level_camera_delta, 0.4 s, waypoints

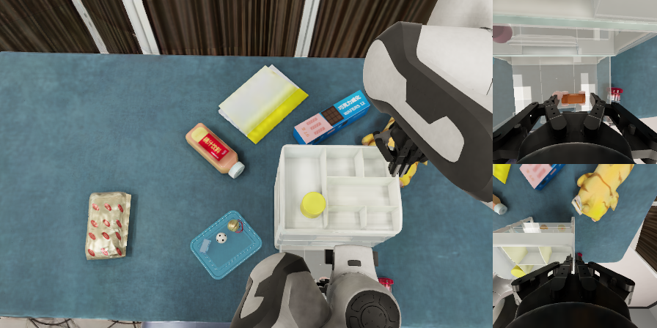R 269 610 236, -1 94 -35, 100 0 -2, 5. L 195 819 46, 12 98 18, 99 -11 -6, 66. Camera 852, -1 93 37, 100 1 0

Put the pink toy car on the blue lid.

R500500500500500500495 L500500500501499501501
